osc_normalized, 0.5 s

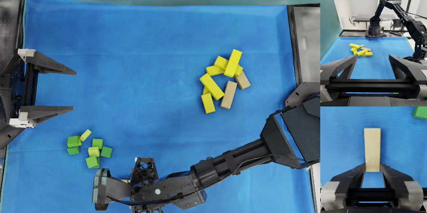R -196 45 24, 3 17 -99, 100 -3 3, 28. L 0 181 278, 0 -99 -10, -100 -1 1, 68. Camera -158 8 801, 23 -2 -97, 0 -100 2

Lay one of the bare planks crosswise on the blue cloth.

[-0.012, 0.025, -0.062, 0.005, 0.004, 0.019, 0.55, 0.000, 0.000, 0.000, 0.000, 0.000, 0.000, -1.00]
